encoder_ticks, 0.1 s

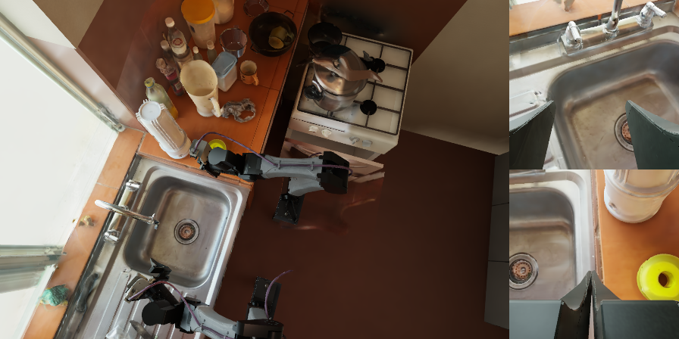R joints 7 65 44 -8 8 7, 354 -204 138, 87 -3 -49, -5 -100 -4, 0. L joints 7 83 39 29 31 4, 418 196 128, 89 -40 -22, -40 -91 6, 69. Camera 84 23 1116, 8 -26 -96, -96 -29 0
2131,2790,2546,1957,2136,2126,0,2124,2989,2495,2374,2398,2093,69

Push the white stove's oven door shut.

1957,2709,2501,1902,2133,2093,0,2215,2924,2404,2491,2537,2088,87
